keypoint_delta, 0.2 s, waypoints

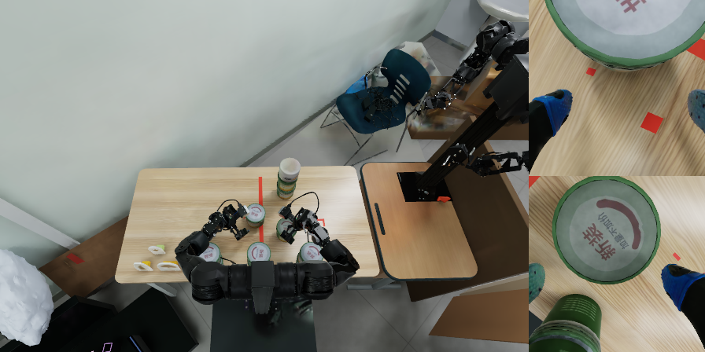R 149 1201 444, -20 96 17, 61 -1 79, 93. L -77 1267 494, 49 83 29, 51 0 -86, 95. Camera 1322, 2 86 51, 100 -2 0

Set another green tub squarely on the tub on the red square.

R457504499459481536477481532 L496494497500501502499500501
